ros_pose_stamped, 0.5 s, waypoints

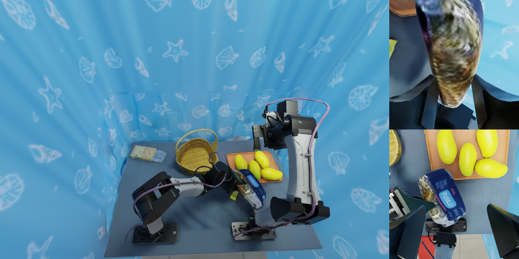R 269 -270 318, 46 0 -89, 1 -100 1, 87. L 181 -186 124, 27 -83 -49, 23 -44 87, 42. Camera -122 57 893, 66 -2 -75, -3 -100 1
right_pose: {position: {x: 0.2686, y: -0.2701, z: 0.3182}, orientation: {x: 0.971, y: 0.006, z: 0.239, w: 0.002}}
right_gripper: {position: 0.0870}
left_pose: {position: {x: 0.1815, y: -0.1862, z: 0.1237}, orientation: {x: 0.848, y: 0.169, z: 0.058, w: 0.499}}
left_gripper: {position: 0.0423}

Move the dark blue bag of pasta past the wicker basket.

right_pose: {position: {x: 0.2685, y: -0.2700, z: 0.3183}, orientation: {x: 0.971, y: 0.006, z: 0.239, w: 0.002}}
left_pose: {position: {x: 0.1373, y: -0.3250, z: 0.1537}, orientation: {x: 0.821, y: 0.091, z: 0.041, w: 0.562}}
left_gripper: {position: 0.0000}
